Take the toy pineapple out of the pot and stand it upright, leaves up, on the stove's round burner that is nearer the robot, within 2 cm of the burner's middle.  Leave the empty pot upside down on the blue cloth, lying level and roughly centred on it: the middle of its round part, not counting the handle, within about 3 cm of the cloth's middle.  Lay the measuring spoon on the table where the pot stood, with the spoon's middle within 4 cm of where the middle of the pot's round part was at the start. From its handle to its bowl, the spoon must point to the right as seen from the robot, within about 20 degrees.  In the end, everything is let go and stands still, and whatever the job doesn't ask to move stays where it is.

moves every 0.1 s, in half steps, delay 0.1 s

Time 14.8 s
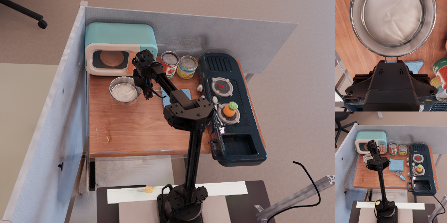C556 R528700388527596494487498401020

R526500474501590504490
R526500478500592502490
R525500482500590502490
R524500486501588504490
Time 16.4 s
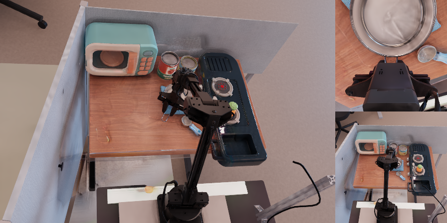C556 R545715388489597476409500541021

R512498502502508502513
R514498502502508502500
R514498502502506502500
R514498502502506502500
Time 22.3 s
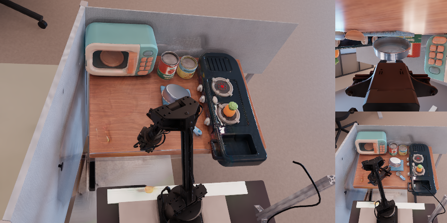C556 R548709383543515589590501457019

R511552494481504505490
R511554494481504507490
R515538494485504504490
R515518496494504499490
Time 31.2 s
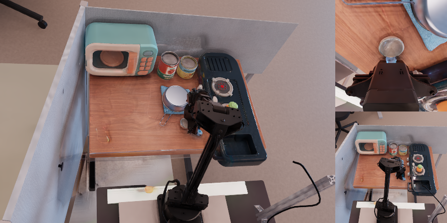C556 R569717372527594480452495413020

R455424517510534502490
R436460519504554503490
R433488518500570502490
R426498521500574502490
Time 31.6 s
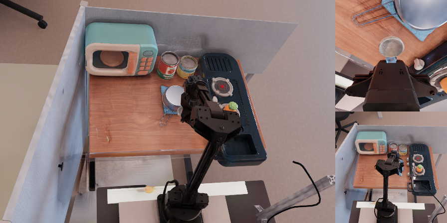C556 R558706377520595477422501438020

R424500519498576502490
R422498522499576504490
R424496523499574504490
R426498519500574502490
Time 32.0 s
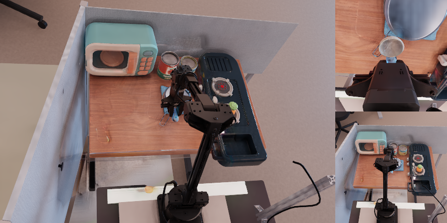C556 R544707383503595469400501492020

R424496519500574502490
R420498520501576504490
R420498522503576505490
R420500518504576503490
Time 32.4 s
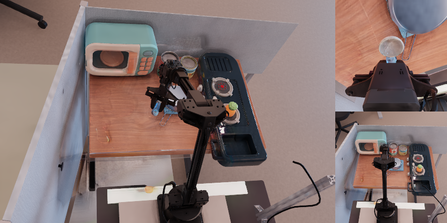C556 R531708388486595473413501549020

R419498516504576503490
R415498513501574504490
R413498515503574505490
R419502512501574504490
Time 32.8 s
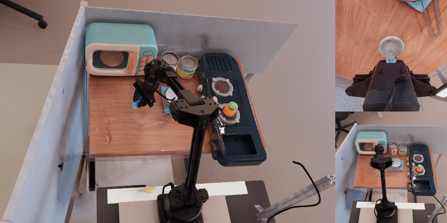C556 R518709392475596487455501589020

R424502511501574504490
R441524503501548504490
R458546496500522502490
R481548495498508502490
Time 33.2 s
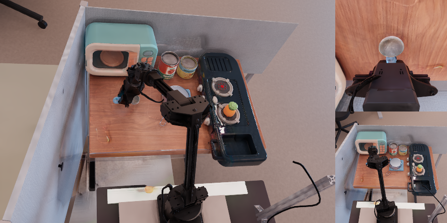C556 R508714395471596499492498600020

R491542493
R496518497
hold
hold
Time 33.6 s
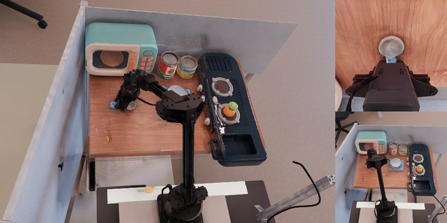C556 R507719394471596499493499600020

R496502497
R496502497
hold
hold
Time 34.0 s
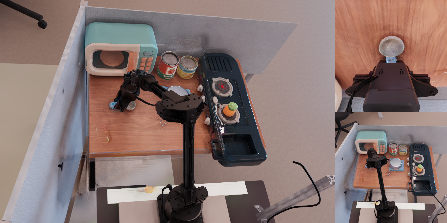C556 R507719394470595499493499600020

hold
R500500498500500500517
R502500500500500500517
R499458504510500503512
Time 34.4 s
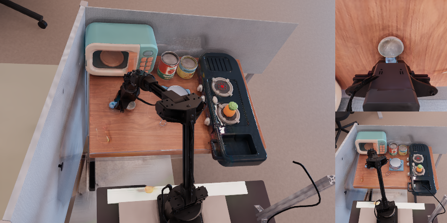C556 R507720394471596498493500600034

R497406510523500510500
R527392494522500503500
R557384486519500497500
R594414466506504487511
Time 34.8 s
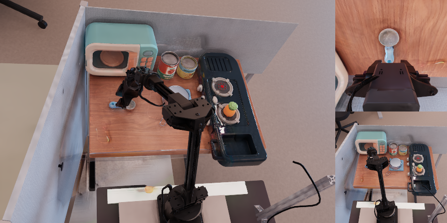C556 R509705390468595505491491599035

R621438450499508480511
R640452446496516475513
R640452445496518475508
R610460458496512475507
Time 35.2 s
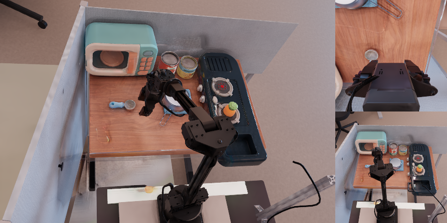C556 R530696378484599501492498600052

R581470474496504473500
R546482489498502484500
R525488498501504494500
R518492503502506498500
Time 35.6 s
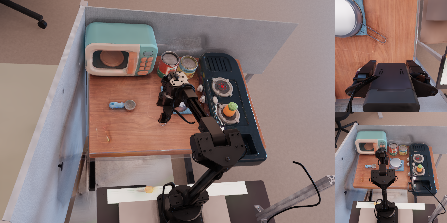C556 R538693375494600498491501600055

R518492503502506498500
R518492503502506498500
R518492503503506496500
R512494502
